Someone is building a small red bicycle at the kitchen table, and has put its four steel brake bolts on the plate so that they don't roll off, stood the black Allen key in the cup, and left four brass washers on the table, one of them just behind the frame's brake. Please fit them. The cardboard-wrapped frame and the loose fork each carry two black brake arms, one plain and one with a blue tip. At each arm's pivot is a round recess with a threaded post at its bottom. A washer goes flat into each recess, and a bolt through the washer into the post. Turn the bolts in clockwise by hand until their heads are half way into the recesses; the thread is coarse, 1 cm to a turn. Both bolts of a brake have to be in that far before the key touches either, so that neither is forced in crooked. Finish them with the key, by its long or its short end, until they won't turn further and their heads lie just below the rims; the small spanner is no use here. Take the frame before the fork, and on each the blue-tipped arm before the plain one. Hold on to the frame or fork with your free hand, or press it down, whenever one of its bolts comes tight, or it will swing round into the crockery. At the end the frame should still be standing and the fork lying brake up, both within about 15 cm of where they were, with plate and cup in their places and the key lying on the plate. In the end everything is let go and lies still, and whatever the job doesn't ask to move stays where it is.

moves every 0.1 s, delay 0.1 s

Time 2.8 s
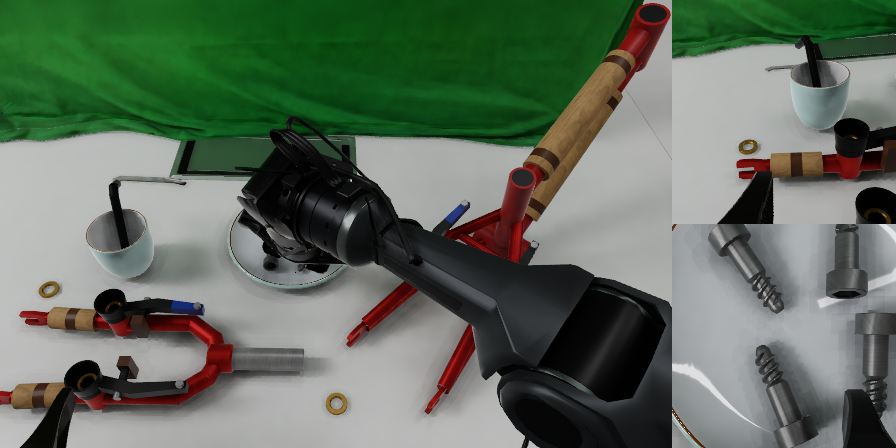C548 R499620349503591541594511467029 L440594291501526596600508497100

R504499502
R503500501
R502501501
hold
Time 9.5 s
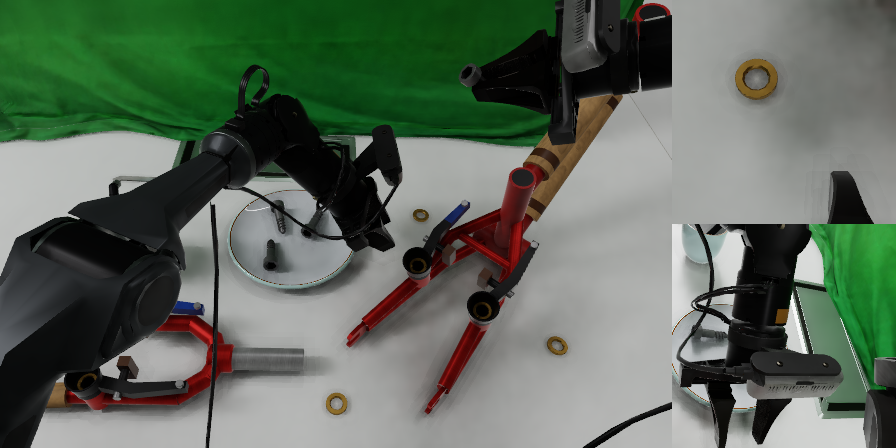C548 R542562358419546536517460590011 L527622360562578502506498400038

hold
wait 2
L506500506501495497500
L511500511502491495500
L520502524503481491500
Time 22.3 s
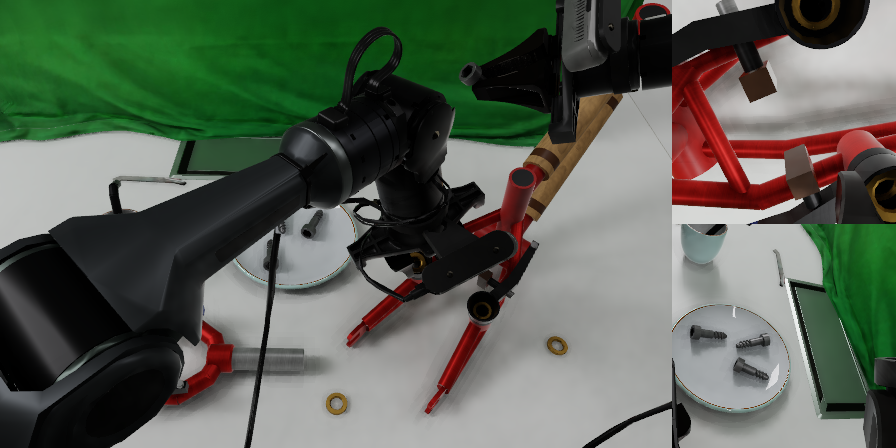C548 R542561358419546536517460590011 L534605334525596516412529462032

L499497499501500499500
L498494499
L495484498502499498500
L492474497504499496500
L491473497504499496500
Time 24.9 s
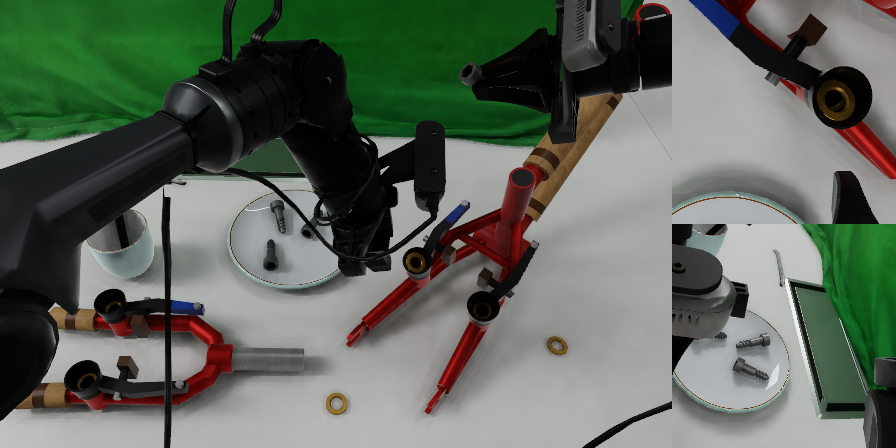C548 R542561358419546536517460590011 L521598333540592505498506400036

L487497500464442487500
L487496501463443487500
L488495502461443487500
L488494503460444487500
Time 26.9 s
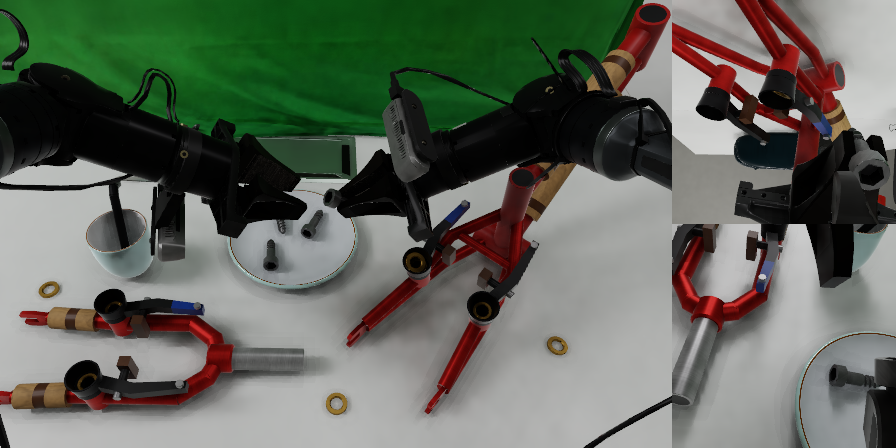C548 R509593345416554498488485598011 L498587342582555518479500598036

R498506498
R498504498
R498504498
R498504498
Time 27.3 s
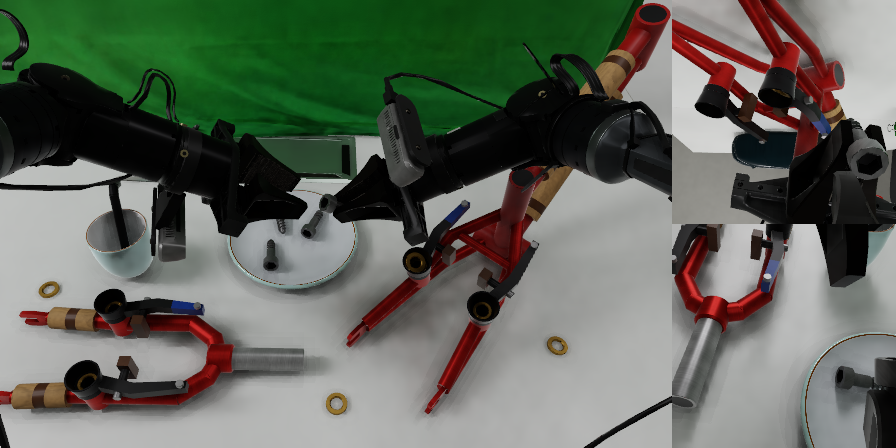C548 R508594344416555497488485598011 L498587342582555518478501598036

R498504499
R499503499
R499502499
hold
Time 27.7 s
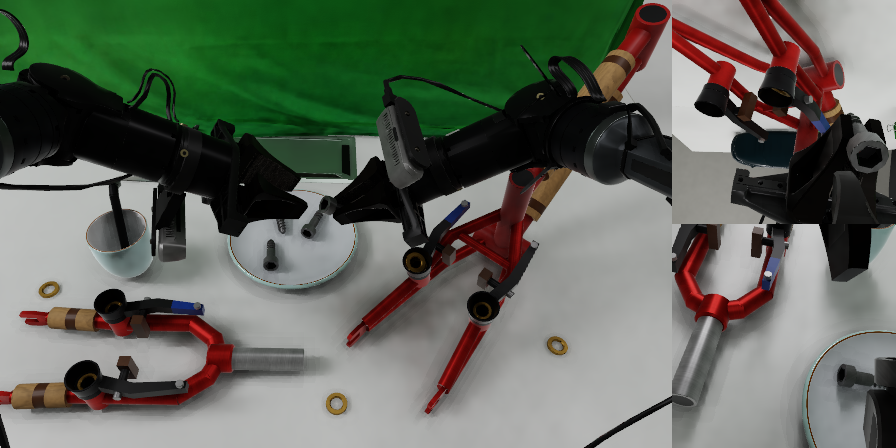C548 R508595344416555497488486598011 L498587342582554518478501598036

hold
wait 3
L503502501
L506503502499501502500
L512507504498502504500
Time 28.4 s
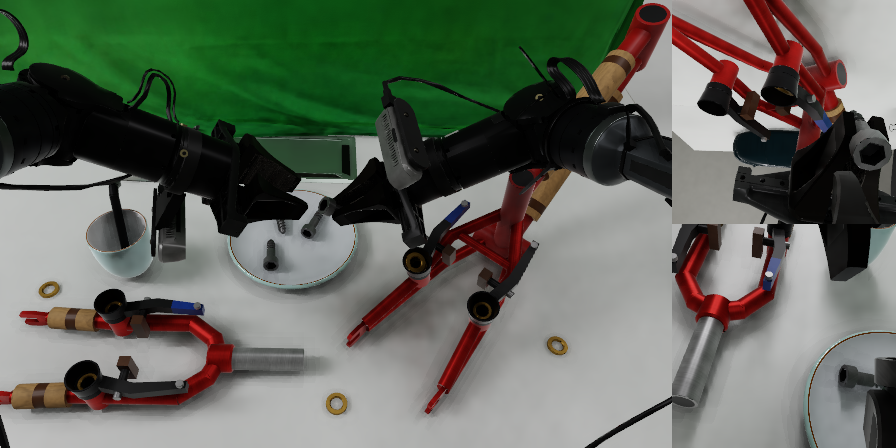C548 R508595344416555497488486598011 L498587341582554517478502598036

L517511505498503505500
L519514503498503505500
L518514503499502505500
L513511504500501504500
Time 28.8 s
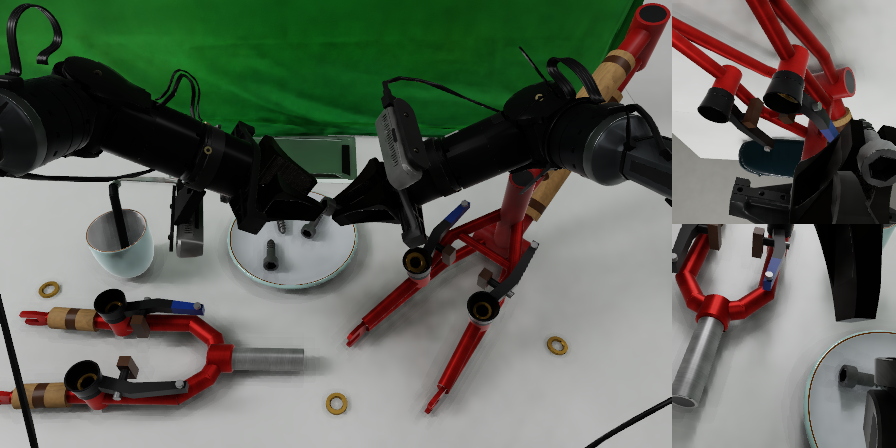C548 R508595344416555497488486598011 L503589342581557513481505598036

L509508505
L504506505
L502504505
L501504504
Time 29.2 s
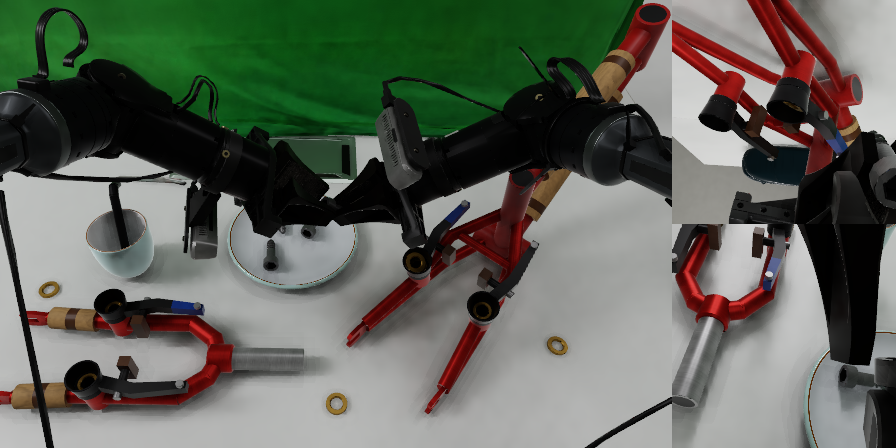C548 R508595344416555497488486598011 L506591343580559511482505598036

L501503503
L501504503502499501476
L501503503502499501476
L501503502501500501488
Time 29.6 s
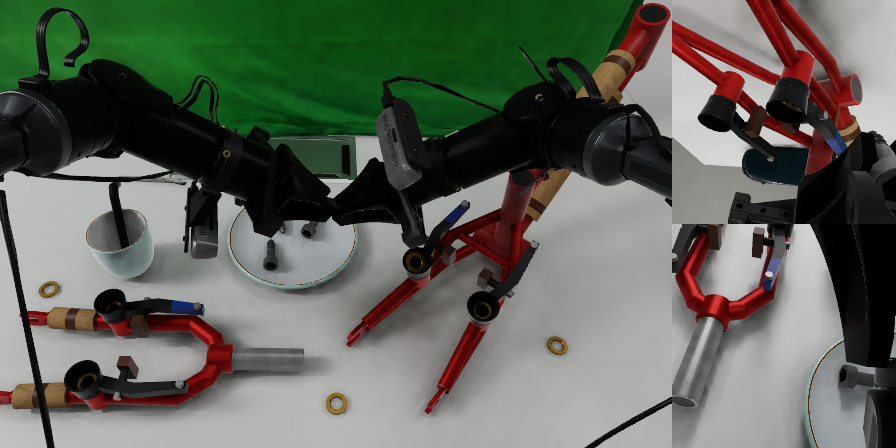C548 R508595344416555497487486598011 L506591343580559512482505598022

L501503501501500501492
L501503501501500501492
L501502501501500501492
L501502500
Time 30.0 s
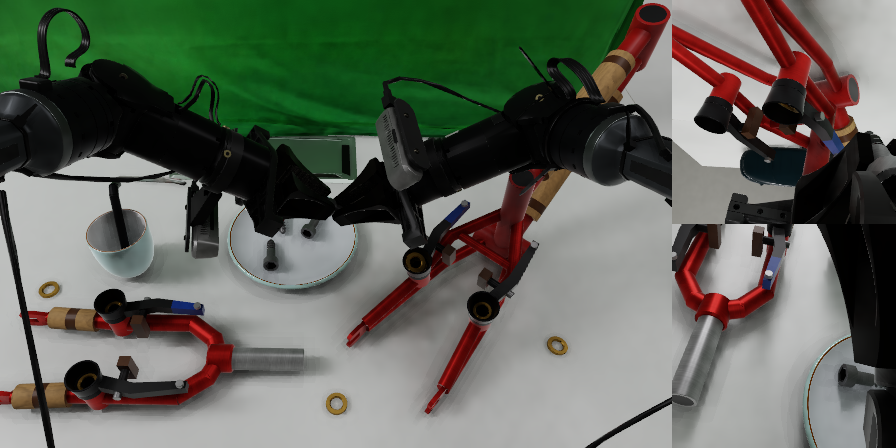C548 R508595344416555497487486598011 L506591343580559512482504598020

hold
hold
hold
hold
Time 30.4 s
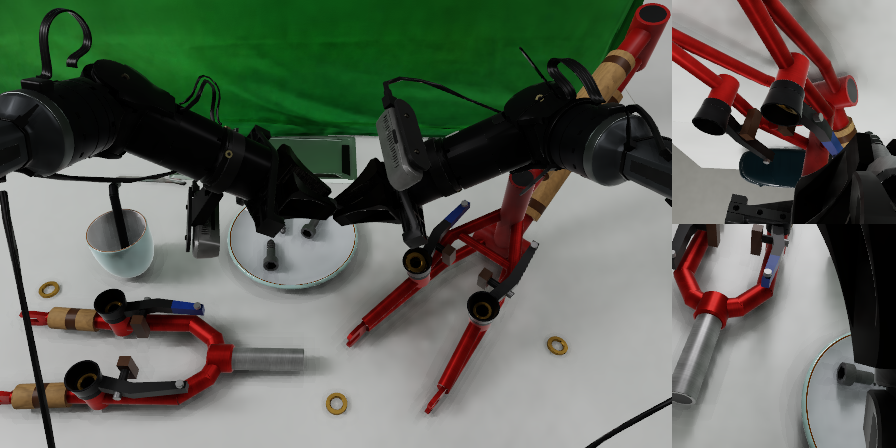C548 R508595344417555497487486598011 L506591343580559513481504598020

L500501500499500500514
L500501500499500500511
L500500499499500500506
L498498500
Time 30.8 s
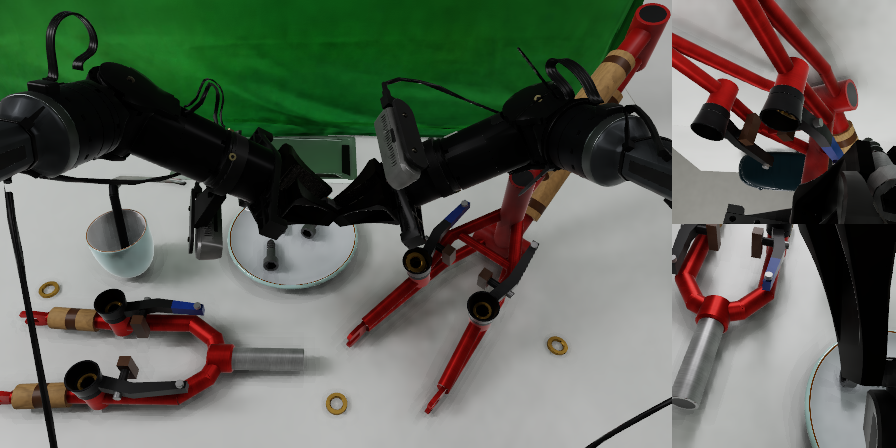C548 R508595344416555497488487599011 L507593344579560513481503598031

L498497500
L498497500
L499498500
L500500499
L501501499
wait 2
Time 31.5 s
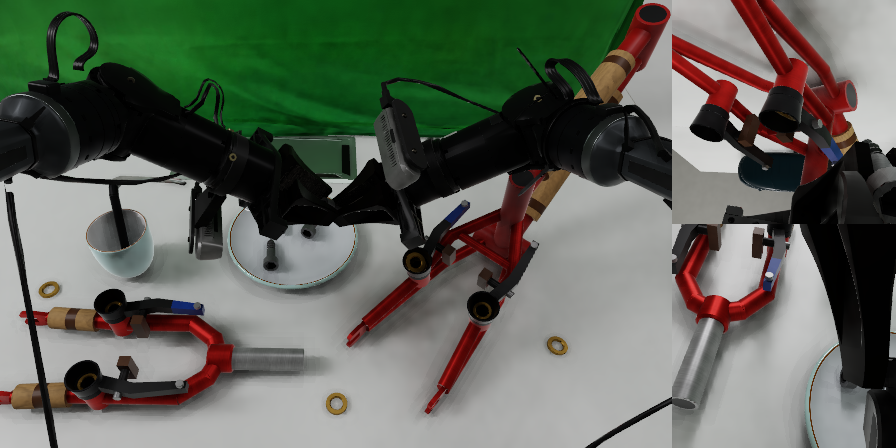C548 R507595344416555497488487598011 L506593344579560513481503598031

hold
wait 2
L500501500500500499481
L500501500500500499481
L500501500500500500491
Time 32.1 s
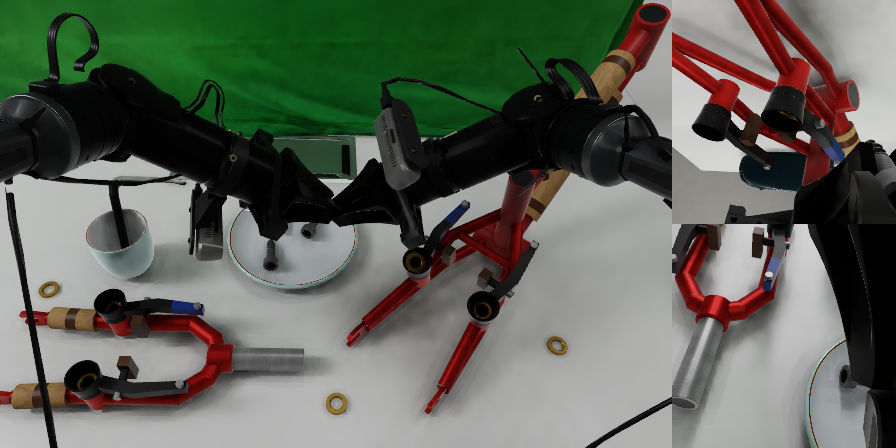C548 R508595344416555497488487598011 L507593343579560513482504598021

L501501500500500500492
L500501501500500500492
L500501501500500500492
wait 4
R500500500500500500524
R500500500500500500524
R500500500500500500517
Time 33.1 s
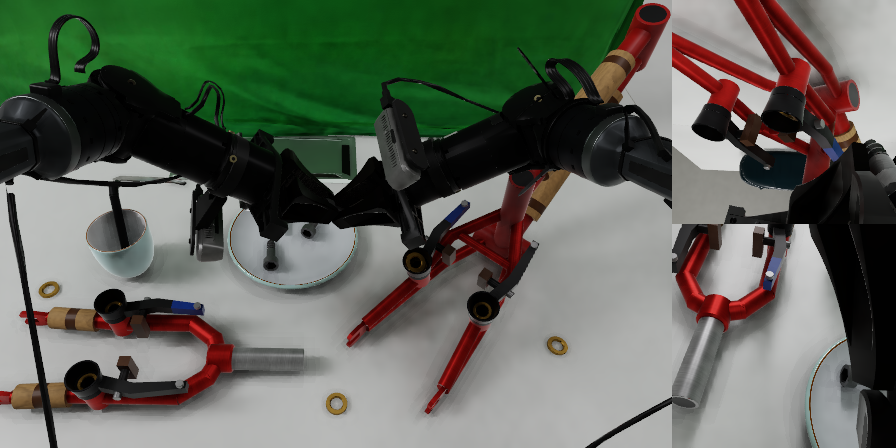C548 R508595344416555497488487598025 L507593344579560513481504598021

L501498499
L501498499
L501498499
L501498499
R504497501
R508495501
R517490501
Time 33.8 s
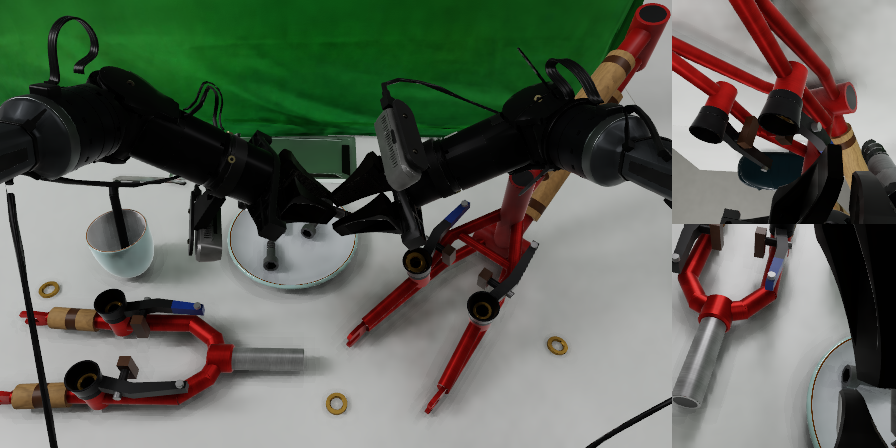C548 R508595344416555496487487598034 L506594344579560513481504598021

R525485501
R536487492498503498500
R543491483496506496500
R552503465493510492500 L508497496503504505490
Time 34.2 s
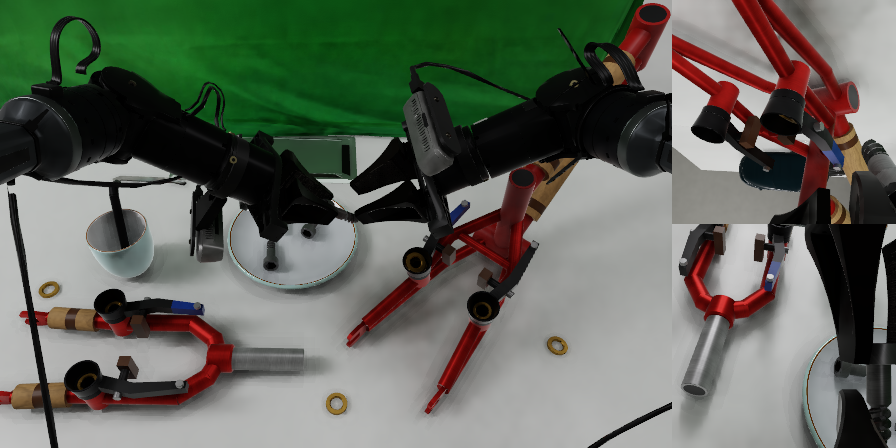C548 R515590343416554498489487599034 L507594343579560512482504598021

R557512452490514489500 L516496492506509510490
R562522445490518487500 L531494484512517521490
R565528445491521486500 L540493479517522531490
R568536453493523485500 L541497477521520538490
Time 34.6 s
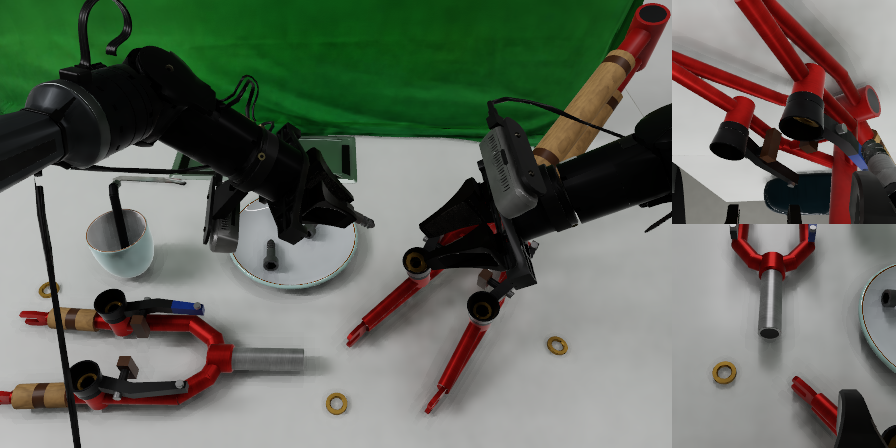C548 R533591326422562504503497600034 L514592340571570509495493600020

R570541459494525483500 L536503478522516541490
R574547477494527482500 L526507485522510537490
R577550491494528481500 L518509492521505533490
R575550507493525482500 L509510499514501522490
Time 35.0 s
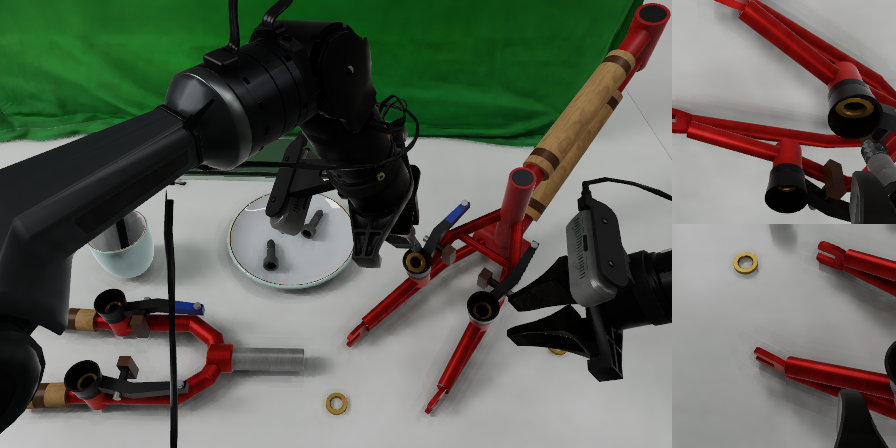C548 R556603314437575519530501595034 L528591332539590517524472593020

R572549516492523484500 L503510504509499513490
R556542516493517488500 L498507505504498507490
R541535512493512491500 L496504506502498504490
R524521507496506495500 L497501505
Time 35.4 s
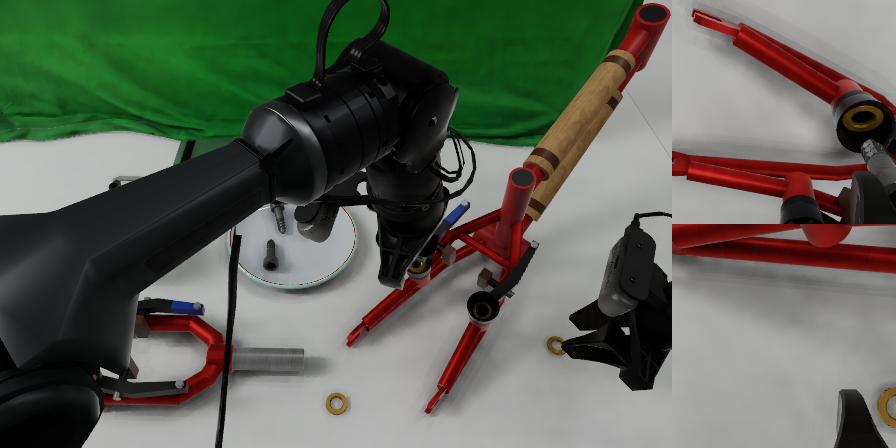C548 R576616319454585526551501586034 L530594332526593525529467590020

R514512503497503497500 L498500503
R508508500498501498500 L498500502
R506506500 L498501502
R506506499 L499501502
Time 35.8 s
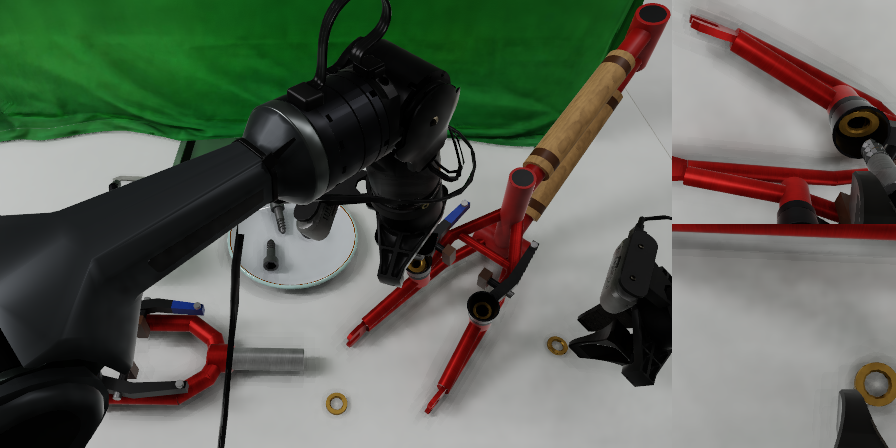C548 R579619320457586526554501584034 L529594332525593526529467590020

R506506499
R505505499
R503503500
R501502500
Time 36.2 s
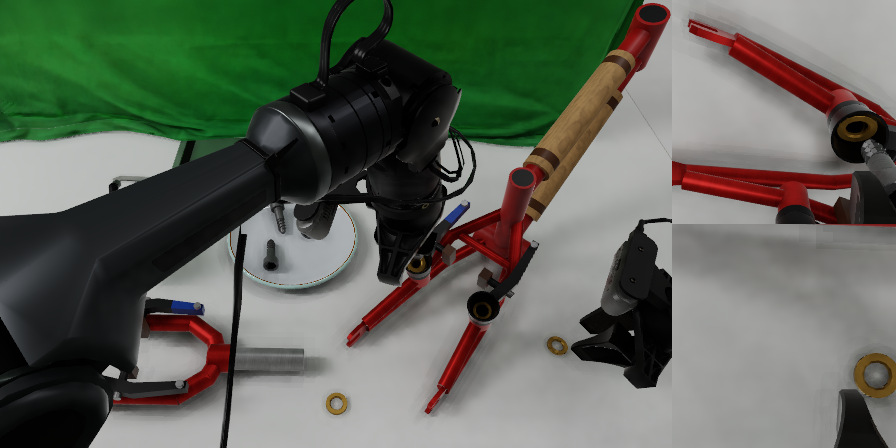C548 R580620320458587525553502584034 L529594333524593527529467590020

hold
hold
hold
hold
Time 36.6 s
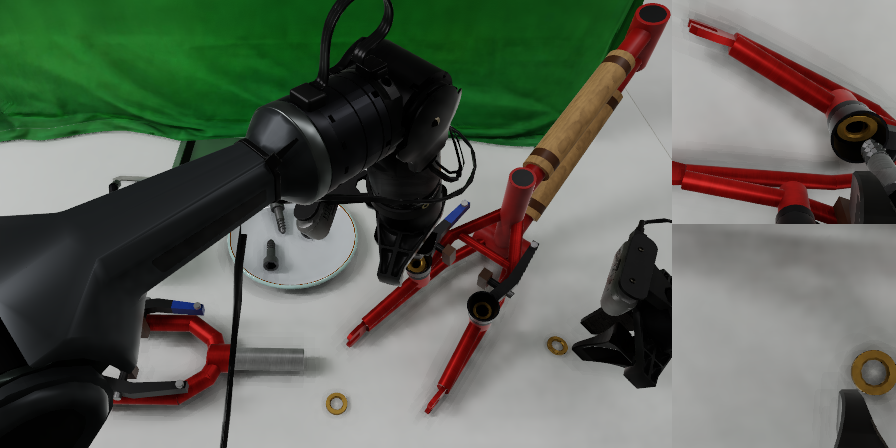C548 R581620320458587525554501584034 L529594333524593527529467590020

R498503501 L500502501
R497506502 L501503501499500500490
R494513505 L502506502499500501490
R491518507 L503509503498500501490
R489520507 L502508502
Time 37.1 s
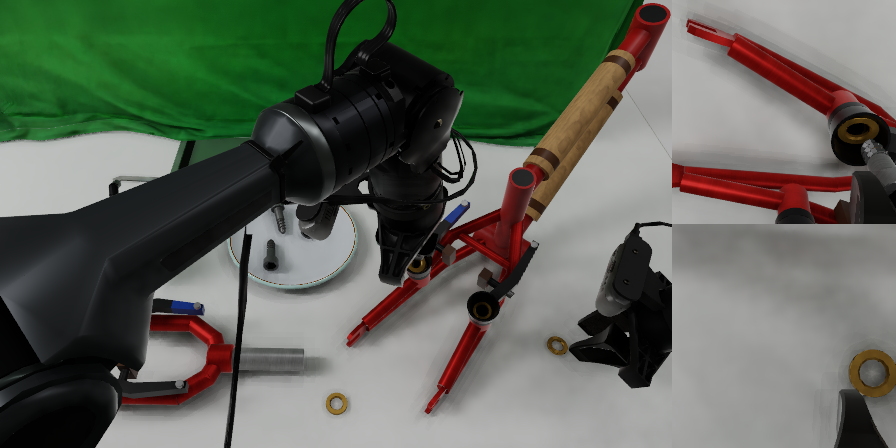C548 R580623321459588525555502584034 L530595333523594526529468590020

R489520506 L501506502
R491516503 L500503501
R493511501
R494506499
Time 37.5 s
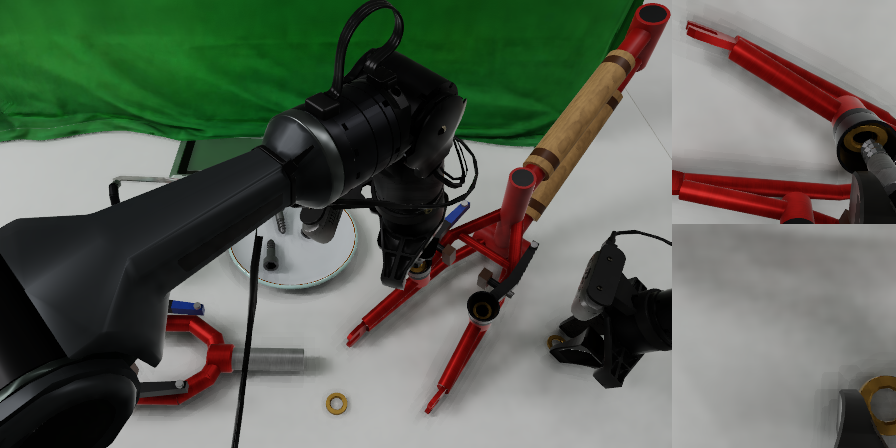C548 R578629324459587526555501584034 L530597333522594525530469590020

R495504498
R496503496
R496504496
R496504496
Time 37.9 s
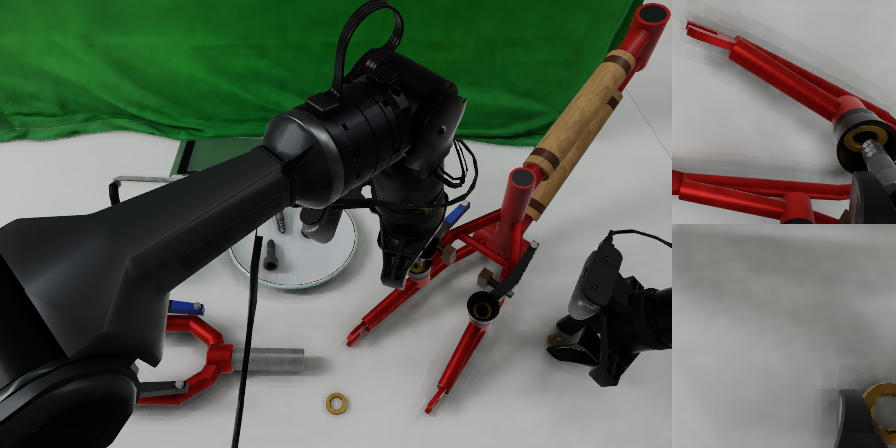C548 R578629324459587527555500583034 L530597333522594525529469590020

R496504496
R497503496
R497503495
R498503496
R498503496 L501500501500501501490
R498503496 L501501501
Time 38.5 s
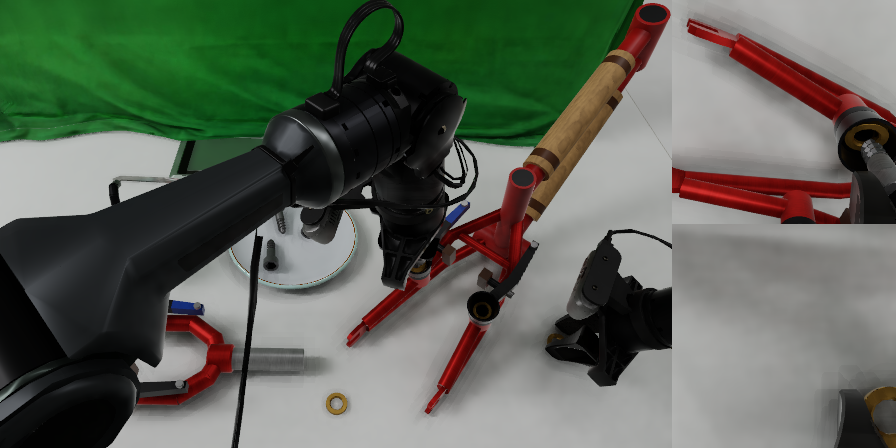C548 R577629324459587527555500584034 L530597333523594525529469590020

R498503495 L501504501
R498503495 L501506501
R498503496 L502506501
R498503496 L503506500
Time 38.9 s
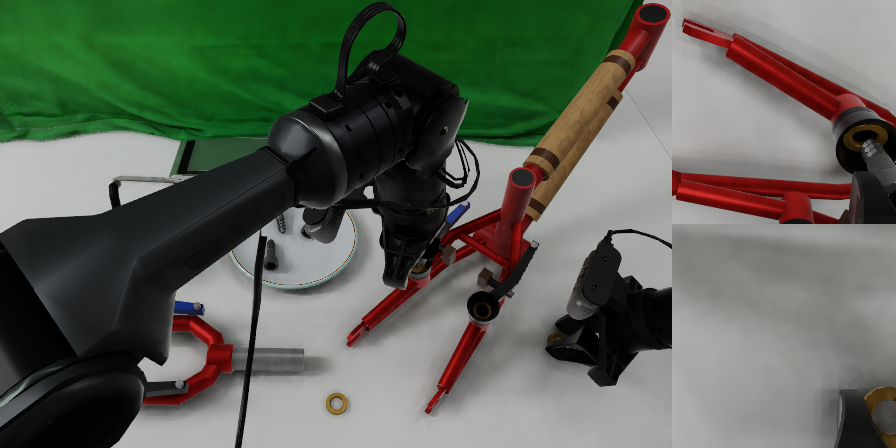C548 R577629324459587527555500584034 L531598334522594525530469590020

R498503496 L504504499
R498503495 L505504499
R498503495 L505504499
R498503496 L505503499
R498503496 L505503499
R498503496 L505504498
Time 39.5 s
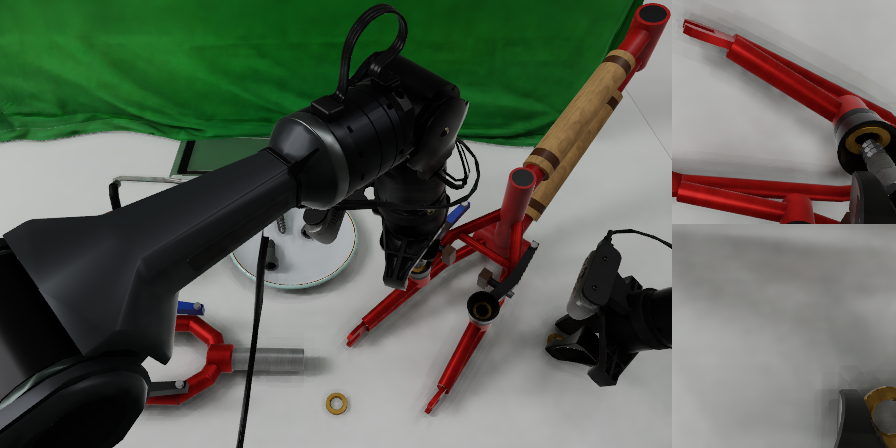C548 R577629324459587527555500584034 L531598334522594524530470590020

R498503495 L505504498
R498503495 L505504498
R498503496 L505503499
R498503496 L505503499
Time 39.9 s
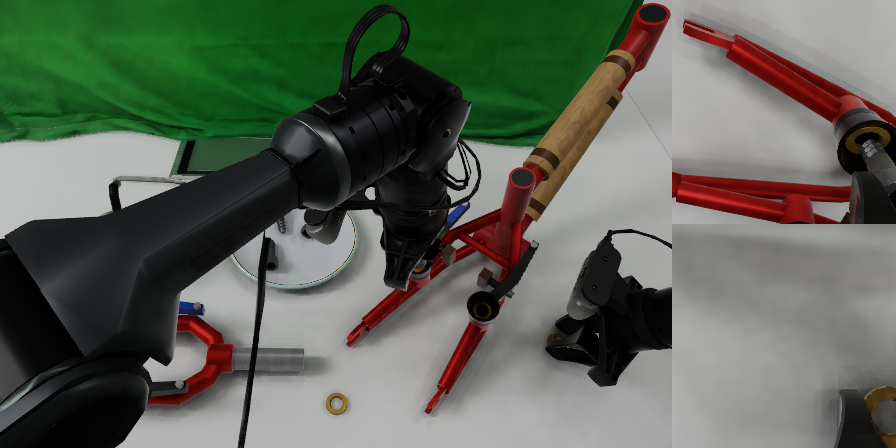C548 R577629324459587527555500584034 L531598334522594525530469590020

R498503495 L504503499
R498503495 L504503499
R498503496 L504503499
R498503496 L503503500
R498503496 L502504501499500500490
R498503495 L502506502
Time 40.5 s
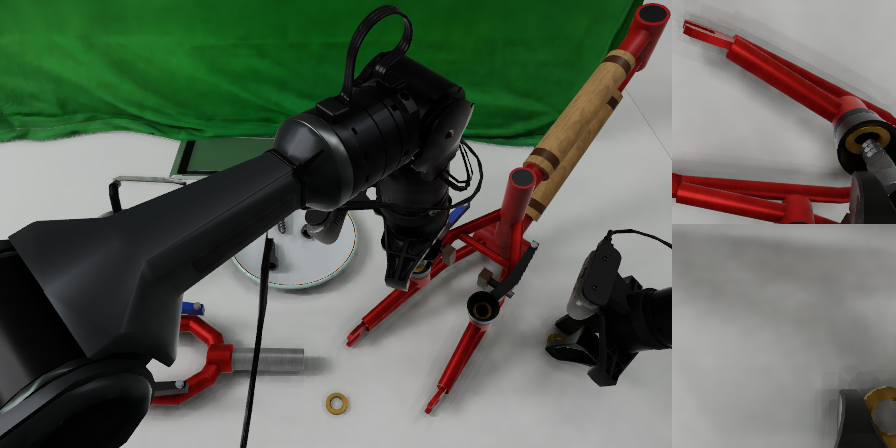C548 R577629324459587527555500584034 L531598334521595525530470590020

R498503495 L502508503
R498503496 L502510504
R498503496 L503513505
R498503496 L503514505499500500490
R498503496 L504516506
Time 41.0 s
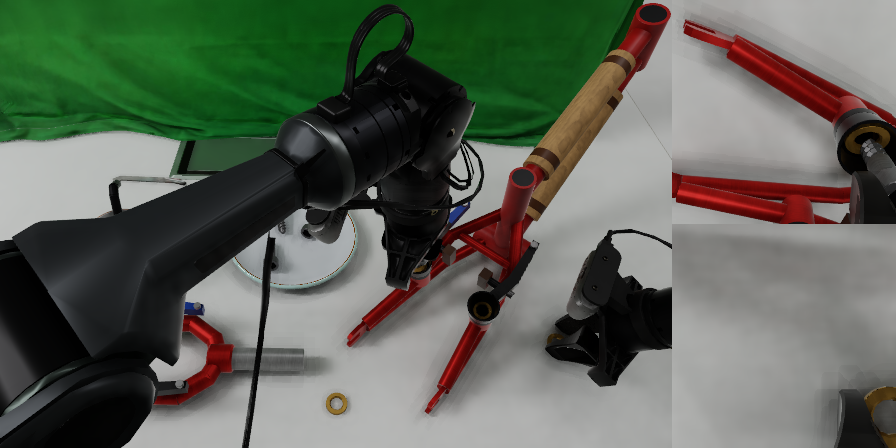C548 R577629324459587527555500584034 L531598334521595525530470590020

R498503496 L504519506
R498503496 L503520505
R498503495 L503521505
R498503495 L502522505
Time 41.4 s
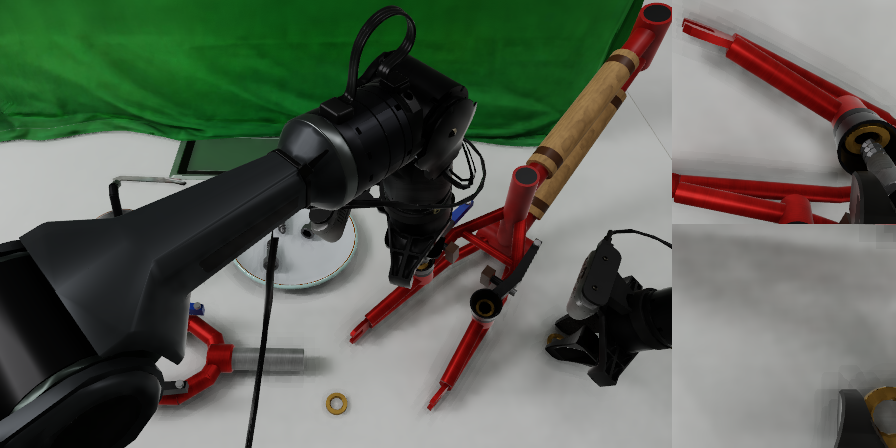C548 R577629324459587527555500584034 L532598335522594526530468590020

R498503495 L501522504
R498503496 L501522503497500502490
R498503496 L500522503497500502490
R498503496 L499522502497500502490
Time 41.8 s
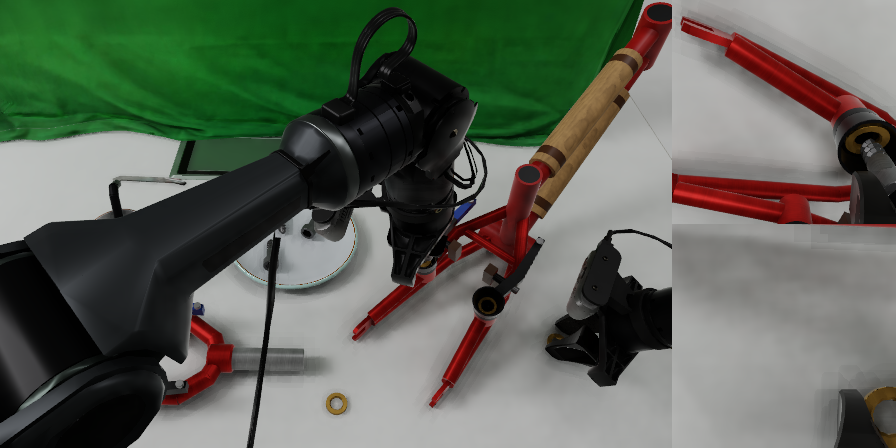C548 R577629324459587527555500584034 L533598336523594526529467590020

R498503496 L498522501497500503490
R498503495 L498522501497500503490
R498503496 L498522501497500503490
R498503496 L498522501497500503490
R498503495 L498521501497500502490
R498503496 L497519500497500502490
R498503495 L497515500497500502490
R498503495 L496511499
R498503495 L494505497498500501490
R498503496 L492499494499500501490
R498503496 L490493492499500500490
R498503495 L488486490500500500490
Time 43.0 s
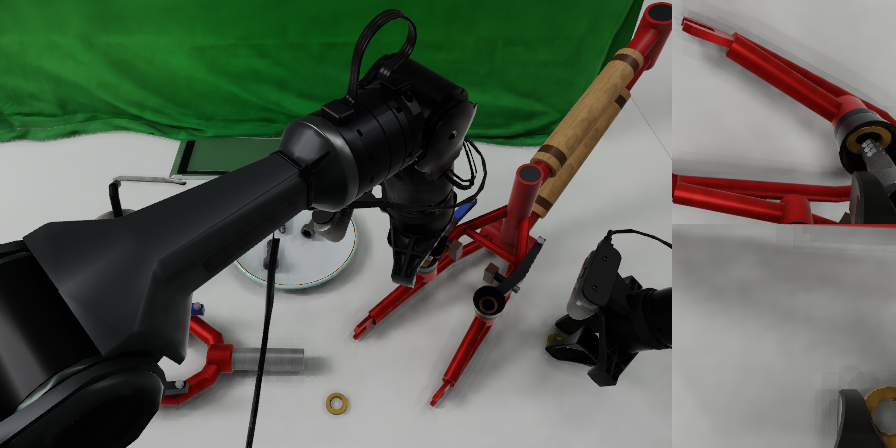C548 R577629324459587527555500584034 L533599335523594526530467590020

R498503495 L489481491
R498503496 L489480493501500499490
R498503495 L490484496
R498503496 L490488498
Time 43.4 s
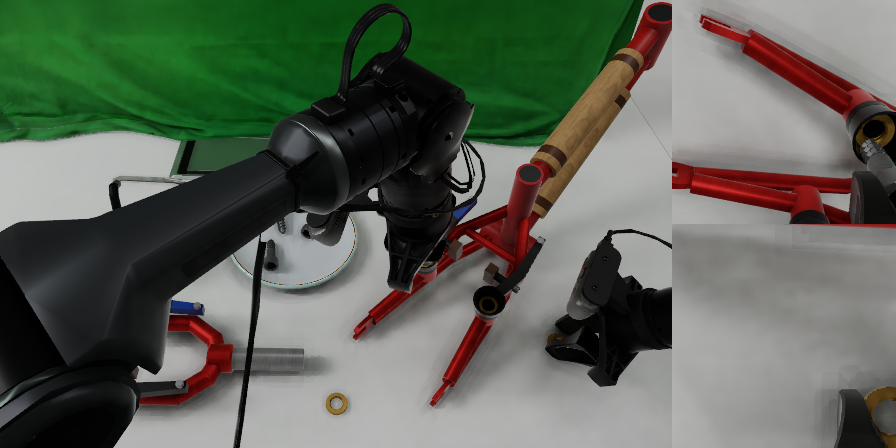C548 R577629324459587527555500584034 L532597333524593526530467590020

R498503496 L491490499
R498503495 L492490500
R498503495 L492490500
R498503496 L492490500
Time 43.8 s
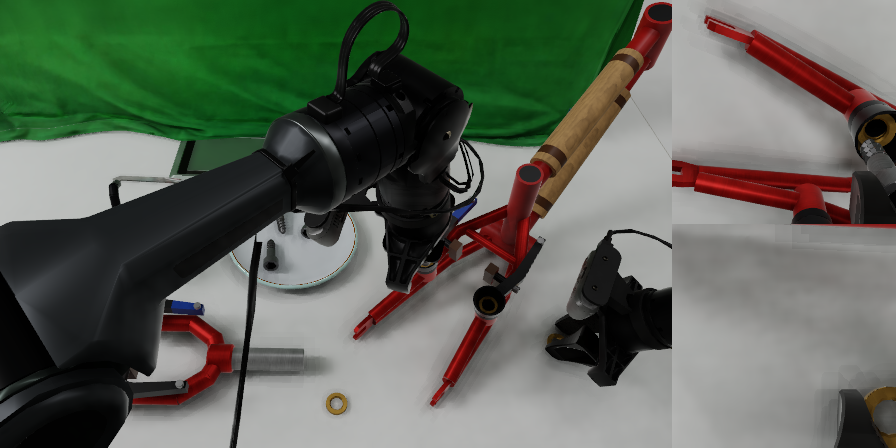C548 R577629324459587527555500584034 L532596332524593526530467590020

R498503496 L493492500
R498503495 L494496500
R498503495 L495499500
R498503496 L496501500
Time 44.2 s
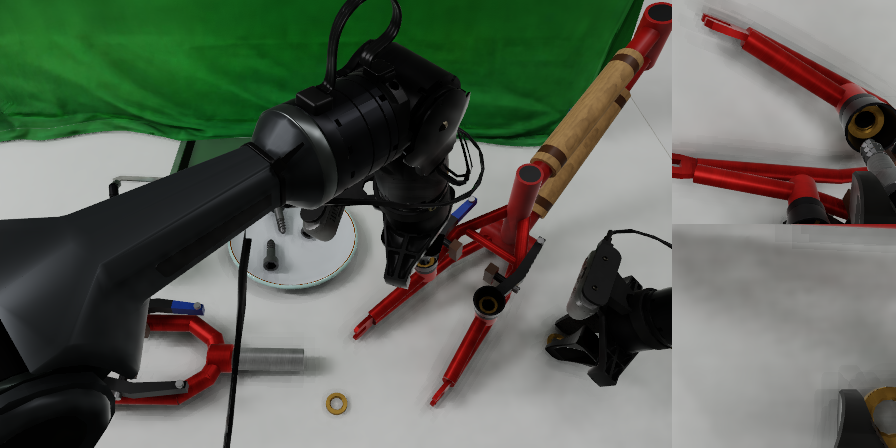C548 R577629324459587527555500584034 L531594332525593527530466589020

R498503496 L498501500
R498503495
R498503495
R498503496
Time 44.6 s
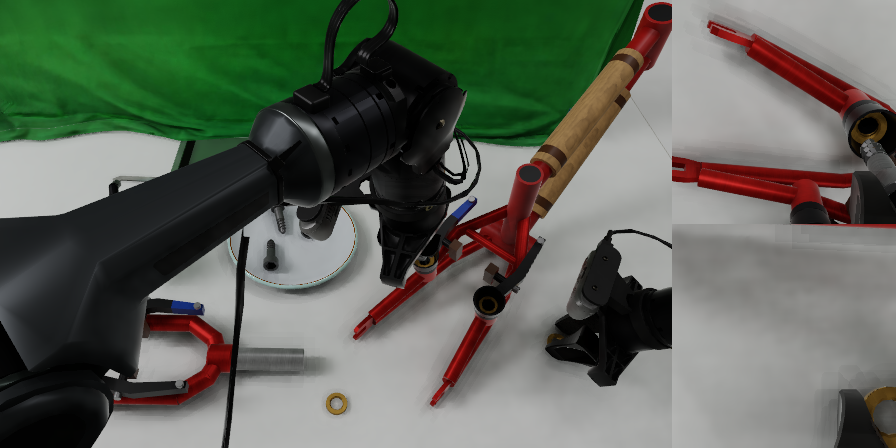C548 R577629324459587527555500584034 L530594332524593527530467589020

R498503495
R498501496 L502502502
R498500496 L503503504
R498500495 L506507507
R498500496 L508511510499500501490
R498500496499500500484 L507511508
R498500496499500500484 L505510506
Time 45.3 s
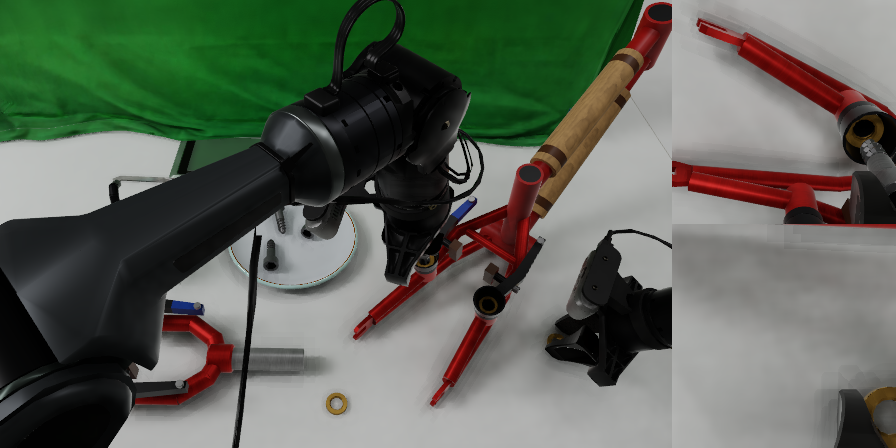C548 R577629324459587527555500583030 L532596334524593526530467590020

R498497495499500500492 L503506503
R499493495 L502502502
R500485494500498500500 L502501502
R501476494500496500500 L502501502
